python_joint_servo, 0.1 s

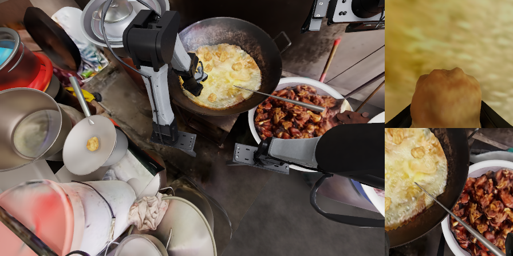R joints -7 79 97 -78 -7 -12, 304 -209 542, 50 6 -87, 11 -99 0, 98. L joints -2 118 46 -8 4 25, 321 168 146, 18 -7 -98, -46 -89 -2, 49. Camera -84 4 798, 26 19 -95, 24 -96 -12
right.servo_j([-0.125, 1.378, 1.685, -1.364, -0.119, -0.205])
right.gripper.move(0.098)
left.servo_j([-0.039, 2.051, 0.807, -0.144, 0.067, 0.432])
left.gripper.move(0.049)

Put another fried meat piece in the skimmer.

left.servo_j([-0.042, 2.050, 0.813, -0.145, 0.062, 0.430])
left.gripper.move(0.046)
